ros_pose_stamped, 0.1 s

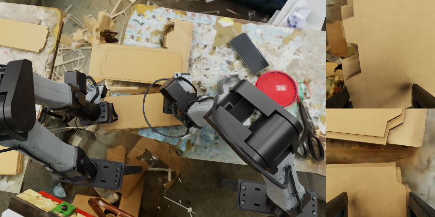R 278 46 44, 37 28 -89, 17 -96 -23, 60. L 182 278 47, 2 -24 -97, 19 -95 24, 61. Camera 51 -1 868, 22 10 -97, 14 -99 -7
right_pose: {position: {x: 0.2777, y: 0.0460, z: 0.0437}, orientation: {x: -0.969, y: -0.062, z: -0.201, w: 0.131}}
right_gripper: {position: 0.0603}
left_pose: {position: {x: 0.1824, y: 0.2782, z: 0.0475}, orientation: {x: 0.988, y: 0.097, z: -0.001, w: 0.119}}
left_gripper: {position: 0.0609}

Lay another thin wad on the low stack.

right_pose: {position: {x: 0.2808, y: 0.0249, z: 0.0486}, orientation: {x: -0.967, y: -0.069, z: -0.201, w: 0.141}}
right_gripper: {position: 0.0602}
left_pose: {position: {x: 0.1806, y: 0.2902, z: 0.0485}, orientation: {x: 0.987, y: 0.096, z: 0.006, w: 0.128}}
left_gripper: {position: 0.0599}
